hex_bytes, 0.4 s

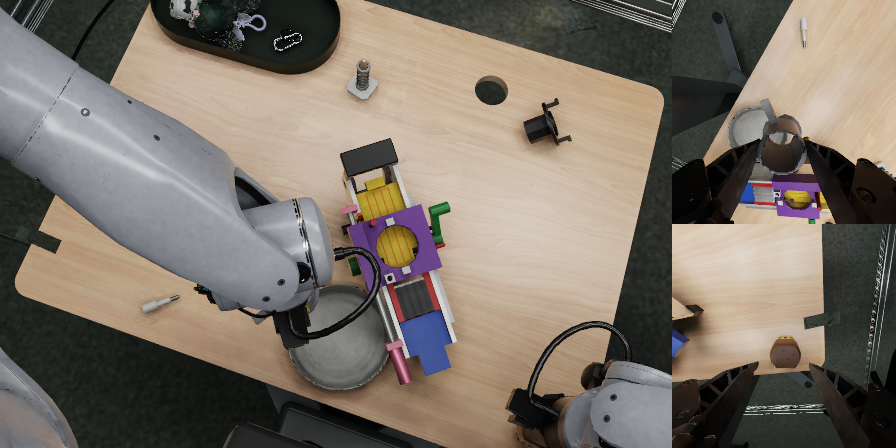R 251 859 2, -1 100 -1, 89 0 -45, 60. L -51 793 159, 1 100 6, -25 -6 97, 51. Camera 937, 0 96 29, 100 0 0

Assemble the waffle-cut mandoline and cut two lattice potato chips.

8008008008008008003A467681D7507A87DF488DE7
